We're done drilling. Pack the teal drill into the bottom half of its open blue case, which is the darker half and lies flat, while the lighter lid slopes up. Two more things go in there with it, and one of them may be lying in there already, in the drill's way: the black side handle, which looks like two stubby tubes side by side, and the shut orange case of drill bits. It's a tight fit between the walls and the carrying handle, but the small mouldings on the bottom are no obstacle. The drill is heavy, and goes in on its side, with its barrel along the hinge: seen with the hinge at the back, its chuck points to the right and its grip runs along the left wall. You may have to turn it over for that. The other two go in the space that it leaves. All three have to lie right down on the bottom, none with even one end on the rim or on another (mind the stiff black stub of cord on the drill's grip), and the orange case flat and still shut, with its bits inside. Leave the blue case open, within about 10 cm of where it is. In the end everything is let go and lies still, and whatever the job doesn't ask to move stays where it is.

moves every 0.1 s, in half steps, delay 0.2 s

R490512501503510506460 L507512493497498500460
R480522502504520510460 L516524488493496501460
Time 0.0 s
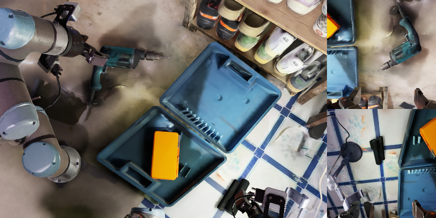C574 R567684236530589534428498569088 L453683348533588535428499569088

R455552503509544525460 L534554472487488504460
R430578506512566537490 L552582459480484505490
R405606510516590550460 L571616444473476506460
R386628514518610559474 L584640432468472507472
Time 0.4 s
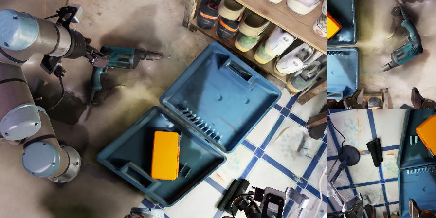C574 R565686236529590533432496573079 L454684348532588534427500568080

R374642516516624563489 L598654423465468509485
R366648518515632565489 L604662418463466512490
R363652521512636564494 L607666412461462513494
R361652522508640563500 L610666410461462513500
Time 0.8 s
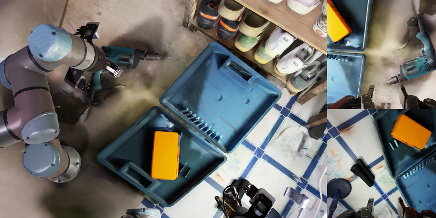C574 R552701238520594529474477594040 L464701340526593525419507559041

R360654526505642563500 L611666408461460516500
R358656528501646561500 L613664407462460518500
R355660530497650562500 L616662404462458521500
R351662534492654560500 L617660403462456521500
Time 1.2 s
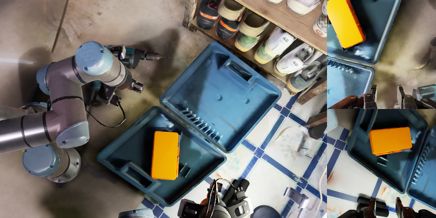C574 R537718241510596524532473591037 L478720330518597513411510544037

R348666537487658560500 L619656402463456522500
R343670541484662560500 L617654403465456524500
R352672541481654557500 L607646412469462522500
R360676539480646553500 L595642423472466520500
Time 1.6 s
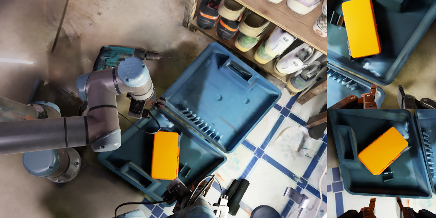C574 R522734244501598520577486562037 L492740318508600500404508526037

R382668533481622544500 L571630442479474516500
R404660524483598534500 L552616459485482511500
R431632516487568525500 L531592475493488507500
R456598507492540515500 L518572484496494504500
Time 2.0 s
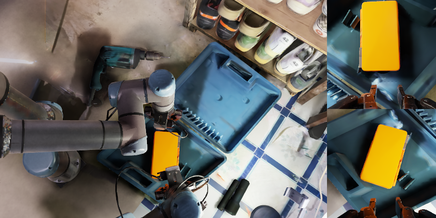C574 R511749248493598517597503523037 L502755310501599489401503512037

R476562503495520507500 L506548492
R487536501498510504500 L503530495
R493518501 L500516497
R496510501 L500508497
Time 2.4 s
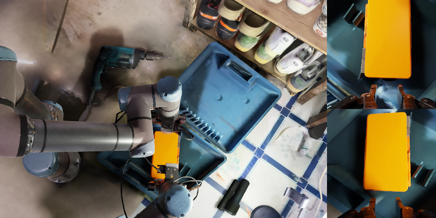C574 R503764250487598515599514494037 L506766307499599486400500508037

R497504500 L499504499
hold
hold
hold
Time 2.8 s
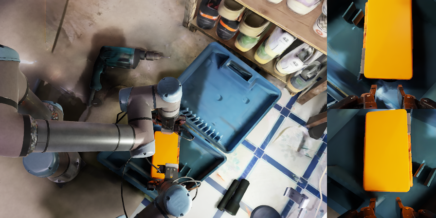C574 R502766250487598515599514493037 L506767307499599486400500508037

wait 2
R500508500 L500508500
R497516500 L499516501
R497534500 L499534501
R496550501 L499550501
R496564501 L499562501
R497572500 L500570503
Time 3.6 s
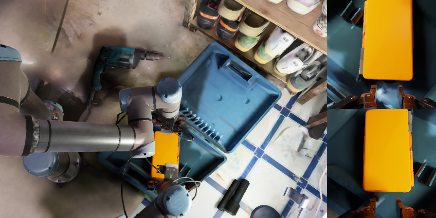C574 R502768250487598515599514493037 L506769306499599486400500508037

R499566501 L500566500
R498560504 L500558497
R500542508 L499542493
R501528513 L498526489
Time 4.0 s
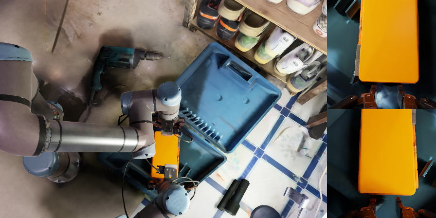C574 R501776250487598515599514493037 L506777306499599486400500507037

R501514513 L499514487
R501508513 L499506487
R501502510 L499502490
R501498507 L500498494
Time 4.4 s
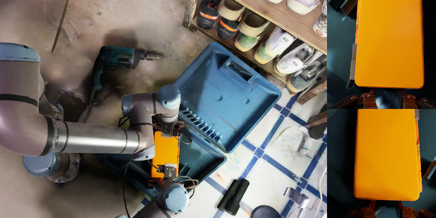C574 R501780251487598515599515493037 L506781305499599486400500508037

R504484507 L499486496
R503470506 L499474496
R504444507 L499446496
R504420507 L502424496
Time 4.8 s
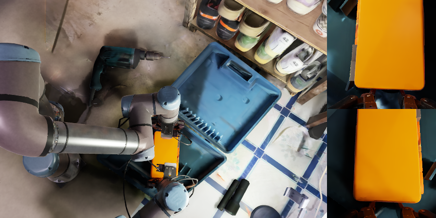C574 R501780251486598514599515493037 L506781305499599486400500507038

R504402507 L502404496
R504388507 L502392496
R504396507 L502398496
R503406506 L502410496
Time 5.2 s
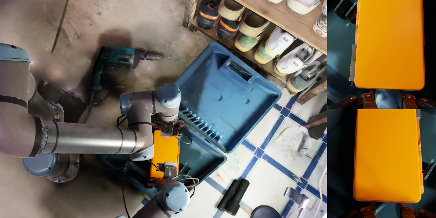C574 R501773251486598514599515493037 L505773305499599486400500507038

R503432506 L500436494
R504454504 L500458494
R504472504 L500476494
R504484504 L502486496
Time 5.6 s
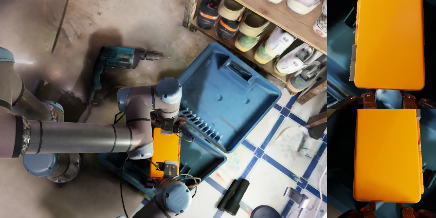C574 R501763252486598514599515493037 L506764305499599486400500507038

R504490504 L502492496
R504492507 L502494496
R504494507 L502494496
R504494507 L502496496
